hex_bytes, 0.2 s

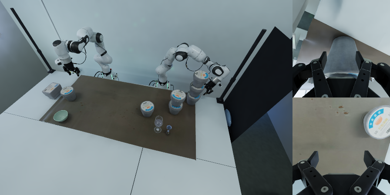R -716 814 1047, 0 100 5, -98 -1 22, 88. L 636 1055 1046, -57 80 -18, 35 3 -94, 64. Camera 1171, 0 74 68, 100 0 0

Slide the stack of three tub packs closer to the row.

80080080080080080000088C7F291380972F806445
